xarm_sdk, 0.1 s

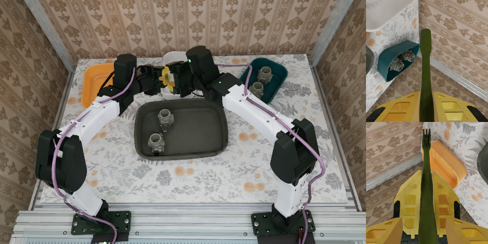R 415 63 278, 53 70 -47, -57 -11 -81, 39. L 453 75 246, 64 -67 -38, 58 8 81, 12. Camera -154 -19 956, 50 4 -86, 1 -100 -5
right.set_servo_cartesian([414.9, 62.8, 278.5, -120.1, 19.9, -48.5])
right.set_gripper_position(353)
left.set_servo_cartesian([452.8, 74.9, 246.5, 115.2, 25.9, 55.2])
left.set_gripper_position(107)

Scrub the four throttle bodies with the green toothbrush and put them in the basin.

right.set_servo_cartesian([402.5, 32.5, 277.1, -122.6, 19.5, -47.5])
right.set_gripper_position(360)
left.set_servo_cartesian([453.6, 74.9, 250.4, 114.6, 25.6, 54.9])
left.set_gripper_position(0)
